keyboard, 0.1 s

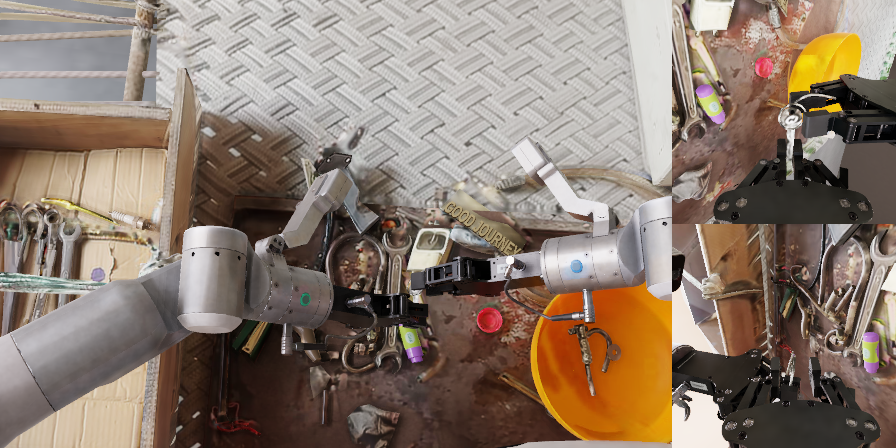R 106 835 201, -82 57 1, 57 82 0, 27. L 85 843 164, 77 64 -1, 64 -77 -2, 5. Camera 988, 0 95 31, 100 0 0

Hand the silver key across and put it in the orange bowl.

R> a3 f2 x1 L> x5
